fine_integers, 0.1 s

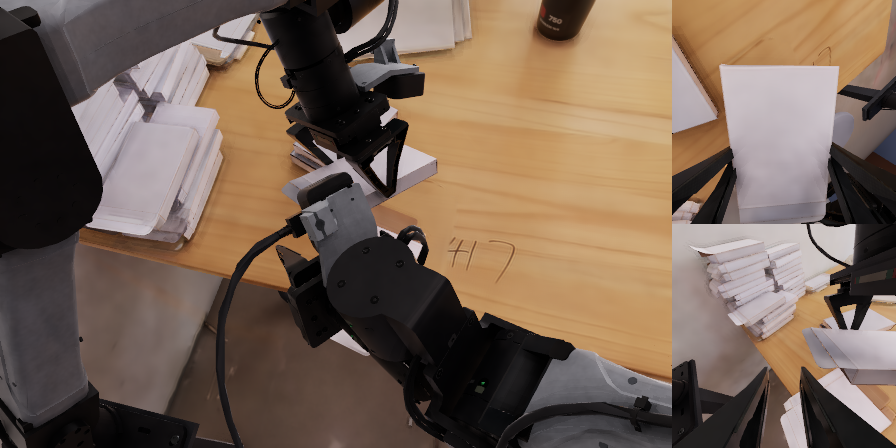R 214 110 139, 53 75 -39, 75 -63 -19, 34. L 325 74 115, -26 -34 -90, -51 -75 43, 86. Camera 40 -10 558, 43 19 -88, 23 -97 -10
21357,11002,13898,-20613,-8044,-12194,3368,32520,7370,11493,25984,-8048,-2172,8623

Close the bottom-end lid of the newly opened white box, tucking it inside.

22200,11238,14966,-20354,-8128,-12416,3346,32520,7370,11493,25984,-8048,-2172,8334
